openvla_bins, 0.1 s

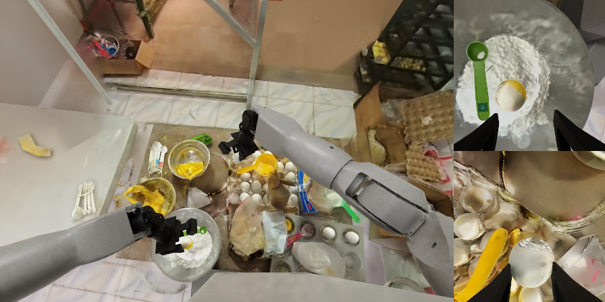R 49 18 906, -21 61 77, -48 -75 46, 36. L -156 311 756, 37 60 71, 12 73 -68, 51. Base. Head 0 64. Camera 952, 0 -43 -90

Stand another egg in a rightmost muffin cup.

135 120 113 128 128 132 90 121 124 120 128 127 128 146 128 128 128 128 128
